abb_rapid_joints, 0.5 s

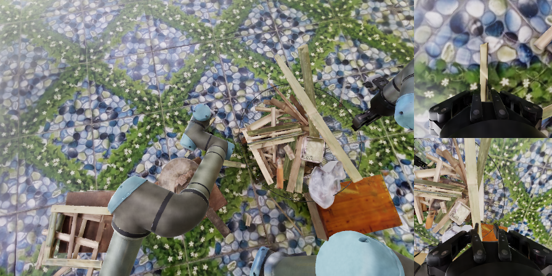R joints 49 -74 79 -89 -98 -230, 497 -588 460, -18 -3 -98, 18 -98 0, 42. L joints 54 -24 66 -132 -90 -168, 710 -59 14, 0 0 -100, -73 -68 0, 19. Camera 365 -12 1180, 26 -6 -96, -20 -98 0
T_ROB_R: MoveAbsJ [48.6,-73.7,79.4,-89.4,-98.0,-230.4], vmax, fine, tool0;
T_ROB_R: g_MoveTo 42.1;
T_ROB_L: MoveAbsJ [54.2,-24.5,66.3,-132.0,-89.6,-167.7], vmax, fine, tool0;
T_ROB_L: g_MoveTo 19.0;

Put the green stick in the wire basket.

T_ROB_R: g_MoveTo 41.5;
T_ROB_L: MoveAbsJ [54.6,-30.7,71.3,-131.4,-90.2,-167.3], vmax, fine, tool0;
T_ROB_L: g_MoveTo 0.0;
